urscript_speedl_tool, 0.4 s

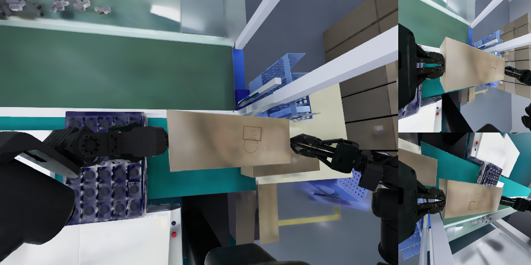R 401 504 32, -64 69 32, 0 -42 91, 0. L 6 513 31, 60 80 9, 7 6 -100, 0. Camera 875, 19 98 11, 98 -19 0

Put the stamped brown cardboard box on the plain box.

speedl(in_tool([-0.086, -0.020, -0.075, -0.10, -0.15, -0.10]), a=5) # right
rq_move(255) # right
speedl(in_tool([0.086, 0.016, 0.076, -0.13, 0.00, -0.09]), a=5) # left
rq_move(255) # left
